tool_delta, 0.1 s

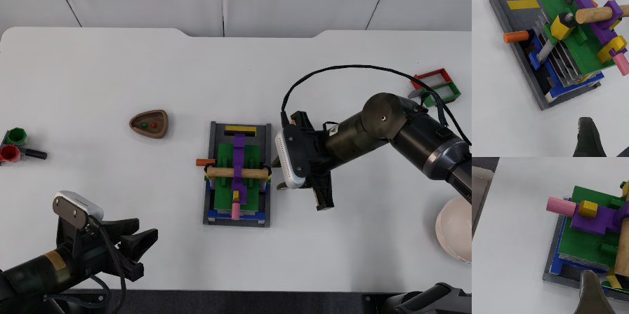R 80 627 227, -57 82 -7, -21 -6 98, 34. L -155 623 127, 62 59 51, 78 -43 -45, 40. Camera 858, 0 92 38, 100 0 0

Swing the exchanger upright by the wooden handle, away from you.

R494517503490510520500 L500500500500500500501
